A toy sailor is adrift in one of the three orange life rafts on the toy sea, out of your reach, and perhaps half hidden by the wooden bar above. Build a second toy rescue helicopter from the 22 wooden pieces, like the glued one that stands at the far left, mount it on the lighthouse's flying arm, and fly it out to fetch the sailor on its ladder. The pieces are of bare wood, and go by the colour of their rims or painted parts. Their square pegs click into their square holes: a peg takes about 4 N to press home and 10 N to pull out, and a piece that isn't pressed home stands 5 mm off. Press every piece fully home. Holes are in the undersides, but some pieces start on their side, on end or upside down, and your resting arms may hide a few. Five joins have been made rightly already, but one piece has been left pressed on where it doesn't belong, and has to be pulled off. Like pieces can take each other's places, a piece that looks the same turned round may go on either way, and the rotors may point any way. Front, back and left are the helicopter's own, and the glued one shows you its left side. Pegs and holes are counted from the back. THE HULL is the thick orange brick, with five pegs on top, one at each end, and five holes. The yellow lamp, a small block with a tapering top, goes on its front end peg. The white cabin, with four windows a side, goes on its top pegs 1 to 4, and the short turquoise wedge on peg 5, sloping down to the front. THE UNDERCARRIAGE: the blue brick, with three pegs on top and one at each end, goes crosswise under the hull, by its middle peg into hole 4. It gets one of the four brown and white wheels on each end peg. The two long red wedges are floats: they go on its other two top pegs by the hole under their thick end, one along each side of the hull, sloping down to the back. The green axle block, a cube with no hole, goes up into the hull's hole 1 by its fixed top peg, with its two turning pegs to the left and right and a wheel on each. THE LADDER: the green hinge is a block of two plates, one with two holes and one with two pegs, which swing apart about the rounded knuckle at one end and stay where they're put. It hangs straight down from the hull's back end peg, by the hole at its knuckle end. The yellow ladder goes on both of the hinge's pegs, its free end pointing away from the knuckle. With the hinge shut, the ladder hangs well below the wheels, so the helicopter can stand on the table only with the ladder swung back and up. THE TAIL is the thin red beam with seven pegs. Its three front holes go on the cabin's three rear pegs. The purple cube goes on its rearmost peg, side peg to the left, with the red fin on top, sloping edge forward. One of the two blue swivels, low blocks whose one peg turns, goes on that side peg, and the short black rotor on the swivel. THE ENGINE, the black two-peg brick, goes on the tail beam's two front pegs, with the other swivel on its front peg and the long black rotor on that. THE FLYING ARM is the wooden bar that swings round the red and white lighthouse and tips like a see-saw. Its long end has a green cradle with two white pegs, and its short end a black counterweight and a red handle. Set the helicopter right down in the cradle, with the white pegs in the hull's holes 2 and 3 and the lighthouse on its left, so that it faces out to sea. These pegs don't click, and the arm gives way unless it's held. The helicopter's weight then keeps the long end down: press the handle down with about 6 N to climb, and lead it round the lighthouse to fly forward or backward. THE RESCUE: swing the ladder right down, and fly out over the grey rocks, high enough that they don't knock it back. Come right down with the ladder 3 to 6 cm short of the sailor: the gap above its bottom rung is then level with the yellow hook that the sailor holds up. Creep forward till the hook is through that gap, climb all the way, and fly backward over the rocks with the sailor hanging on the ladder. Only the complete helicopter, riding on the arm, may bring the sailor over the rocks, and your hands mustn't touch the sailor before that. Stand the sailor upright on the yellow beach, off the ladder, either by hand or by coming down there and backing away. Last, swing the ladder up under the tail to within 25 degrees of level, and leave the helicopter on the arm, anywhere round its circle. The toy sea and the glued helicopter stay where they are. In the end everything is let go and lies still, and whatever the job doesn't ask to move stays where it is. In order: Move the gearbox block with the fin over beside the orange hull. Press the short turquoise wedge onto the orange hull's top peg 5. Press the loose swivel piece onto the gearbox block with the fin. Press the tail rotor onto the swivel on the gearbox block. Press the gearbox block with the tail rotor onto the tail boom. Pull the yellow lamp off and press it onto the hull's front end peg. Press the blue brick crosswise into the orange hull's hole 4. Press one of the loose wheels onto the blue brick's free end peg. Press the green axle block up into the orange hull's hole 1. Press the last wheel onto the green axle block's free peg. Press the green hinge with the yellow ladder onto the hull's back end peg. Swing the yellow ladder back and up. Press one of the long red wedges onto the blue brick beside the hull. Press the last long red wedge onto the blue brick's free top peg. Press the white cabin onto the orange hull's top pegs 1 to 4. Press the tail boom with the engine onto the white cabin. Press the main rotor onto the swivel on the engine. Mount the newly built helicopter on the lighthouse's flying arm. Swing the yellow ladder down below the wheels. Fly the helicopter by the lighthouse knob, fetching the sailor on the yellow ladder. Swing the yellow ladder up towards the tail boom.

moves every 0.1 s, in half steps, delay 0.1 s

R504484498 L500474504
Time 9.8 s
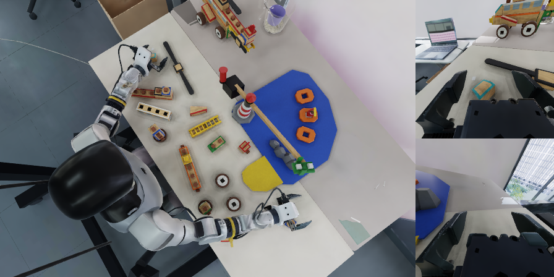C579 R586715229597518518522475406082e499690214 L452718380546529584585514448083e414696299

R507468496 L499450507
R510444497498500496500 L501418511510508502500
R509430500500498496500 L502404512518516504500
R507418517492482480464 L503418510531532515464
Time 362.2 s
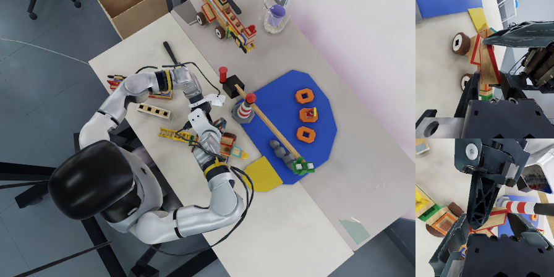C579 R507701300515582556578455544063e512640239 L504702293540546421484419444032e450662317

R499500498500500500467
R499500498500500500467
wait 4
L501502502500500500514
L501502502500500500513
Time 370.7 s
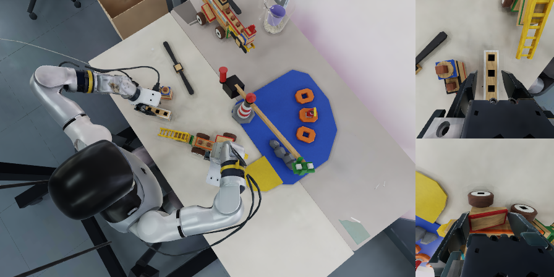C579 R510715271496600499404497527063e514646238 L455713317549586485471500404043e400643313

R497518490495500496490
R497516490494500501490
R495514491490502507490
R497514490496502509490
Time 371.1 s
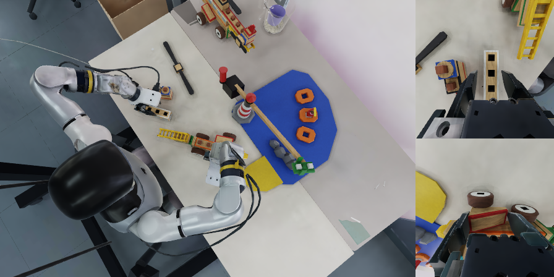C579 R510715271497600498404497527063e514647238 L455713317549586485471500404043e400643313

R497514490504502507490
R495514491502500504490
R496516493497500499490
R500510496
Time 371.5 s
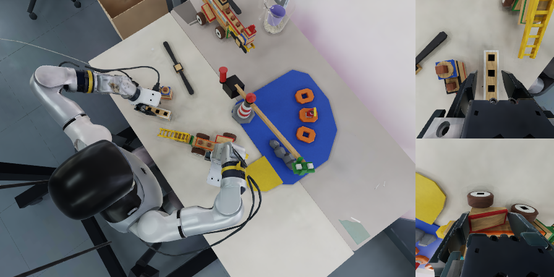C579 R510715271495600500404495526063e514647238 L455713317549586485471500404043e400643313

R500504500497502499490
R503498501
R501494502502502499490
R501496502
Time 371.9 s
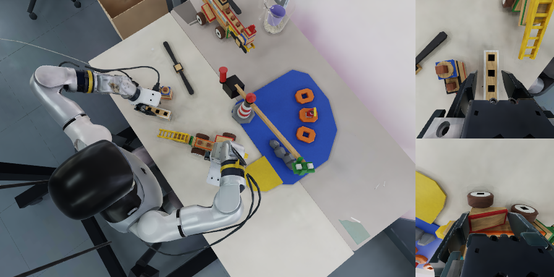C579 R510715271495600499403496526063e513647239 L455713317549586485471500404043e400643313

R501496502
R501496502
R501496502
R501496502
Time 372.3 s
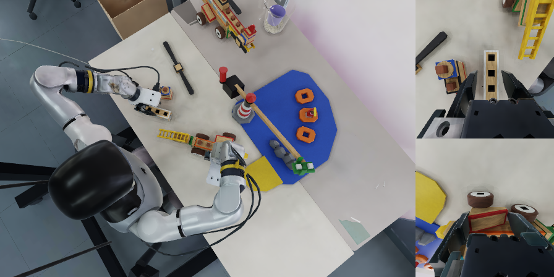C579 R510715271496600499404496526063e514647238 L455713317549586485471500404043e400643313

R501496502
hold
hold
R501496502
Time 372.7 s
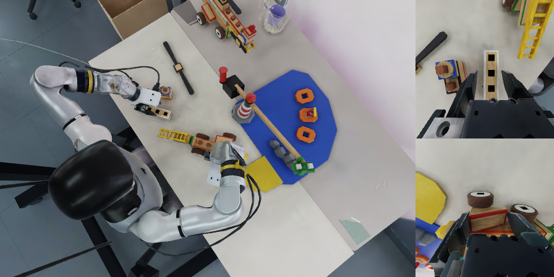C579 R510715270496600499404496527063e514647238 L455713317549586485471500404043e400643313

R502498504
R502498504
R502498504
R502498504
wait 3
L508502494501498502500
R501502502 L516504487
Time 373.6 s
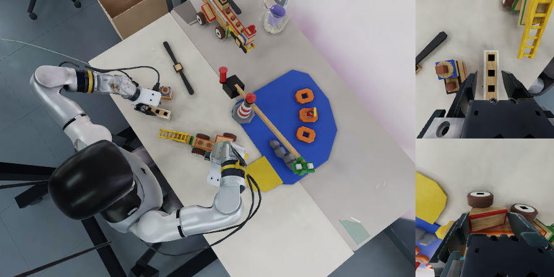C579 R510715270496600499404496527063e514647238 L455713317549586486471501404043e400643314

R501502502500500500514 L519514485
R500502500500500500513 L522520486
R500502500500500500511 L520526492
R498504496 L517530493
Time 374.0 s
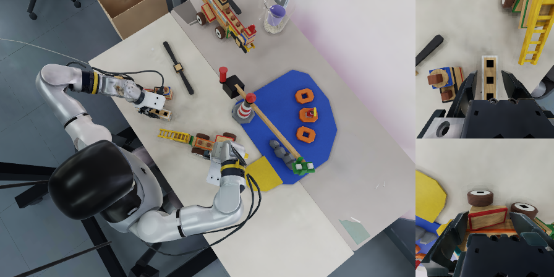C579 R510715271496600500404496527075e513646238 L459716314549586486470501405043e403646316

R500498496 L514532497
R500490496 L514532497
R500476496 L514530497
R498468496 L514526497
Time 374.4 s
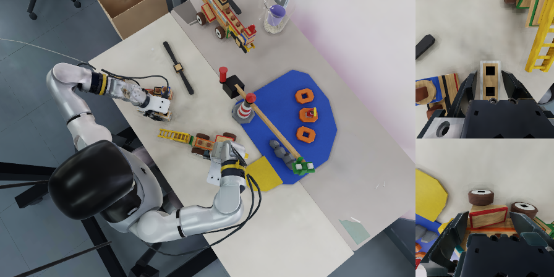C579 R511713271497600500404497526075e513645238 L461722313548587486471500404043e406650319

R493474495 L511518499
R495480494 L506508499
R495482494
R497482495
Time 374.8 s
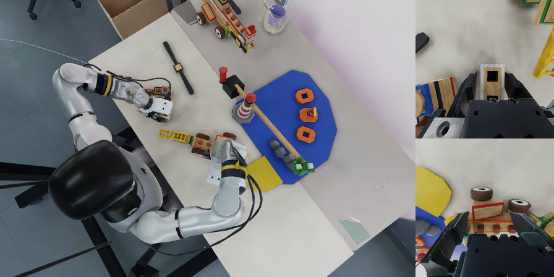C579 R511708271497600500403497526075e513642238 L463724313548587486472501404043e408652320

R497484495
R497484495
R497484495
R498484496
